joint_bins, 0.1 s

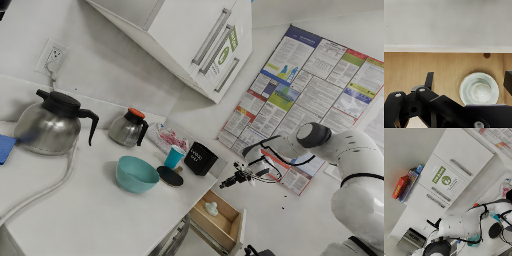R joints -38 51 -1 -88 45 141 76, 607 -408 35, 40 23 -89, 48 -88 -1, 87. Camera 48 656 384, 70 -70 -12, -55 -64 53

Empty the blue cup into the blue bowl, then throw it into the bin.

124 124 135 122 137 130 119 254
